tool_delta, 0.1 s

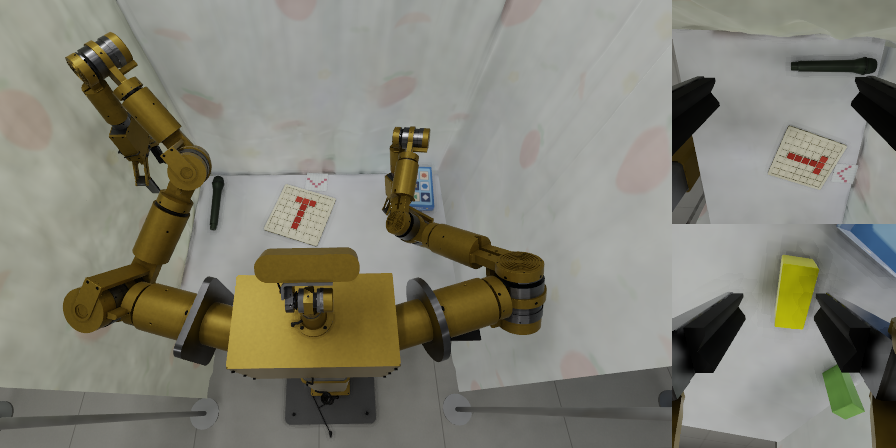R 226 1193 645, 14 97 -20, 87 -2 48, 53. L -524 855 597, -3 100 0, -4 0 100, 91. Camera 1248, -1 89 46, 100 1 0

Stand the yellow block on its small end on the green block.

R498509502505505513501 L500500500500500500500
